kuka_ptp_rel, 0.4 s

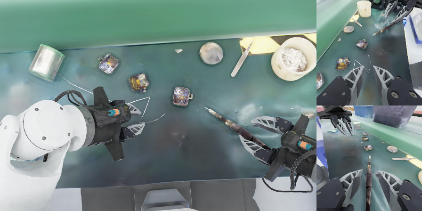R joints -162 -48 111 -127 17 -4 31, 186 -195 51, 50 64 -59, 79 -61 0, 38. L joints 114 -64 -80 -130 30 35 -72, 230 48 55, 14 -61 -78, -97 -24 1, 20. Camera 126 11 812, 17 -1 -99, -7 -100 0

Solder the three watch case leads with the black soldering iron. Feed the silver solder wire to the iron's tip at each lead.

R: PTP_REL {A1 -3.44, A2 -6.03, A3 7.66, A4 -4.63, A5 0.40, A6 1.62, A7 6.70}
R: GRIP(39.0)
L: PTP_REL {A1 -0.96, A2 4.75, A3 -1.56, A4 -4.59, A5 -4.50, A6 5.06, A7 -0.57}
L: GRIP(19.2)
